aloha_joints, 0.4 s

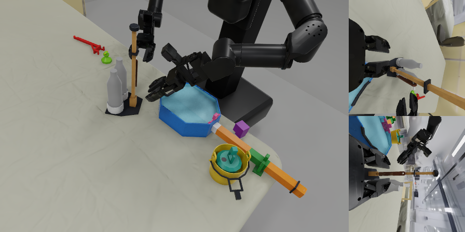R joints 3 -50 45 -102 -30 -26 -3, 403 -90 198, 75 66 -7, 66 -75 0, 36. L joints -60 57 -80 -108 68 33 1, 493 105 181, 45 -54 -71, -76 -64 0, 29. Camera 989 687 865, -52 -46 -72, -75 65 13
[-1.055, 1.001, -1.391, -1.884, 1.184, 0.568, 0.025, 0.35, 0.057, -0.870, 0.784, -1.783, -0.529, -0.449, -0.045, 0.43]

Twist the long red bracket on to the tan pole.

[-1.056, 1.003, -1.392, -1.879, 1.179, 0.565, 0.018, 0.37, 0.057, -0.873, 0.781, -1.785, -0.532, -0.447, -0.048, 0.45]
